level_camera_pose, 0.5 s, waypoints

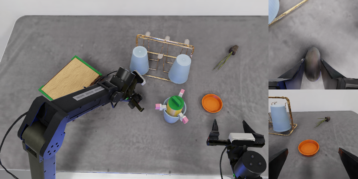R 310 744 232, 5 27 96, 100 2 -6, 94. L -15 841 382, 39 87 30, 61 -1 -79, 30. Camera 864, -2 90 44, 100 3 0
R578686308505527596600502494094 L496710345539587530561499421030

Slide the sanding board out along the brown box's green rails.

L501700333545587521544500410000
